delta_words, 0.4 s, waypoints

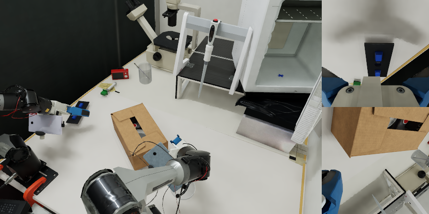R 56 703 541, -13 70 71, -64 -60 47, 0. L -404 772 767, 14 85 51, -98 6 18, 81. Camera 820, 0 69 72, 100 1 0

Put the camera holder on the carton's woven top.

R right 0 tipaway 0 L left 6 up 1 away 1 tipaway 1 tipleft 1 open 1
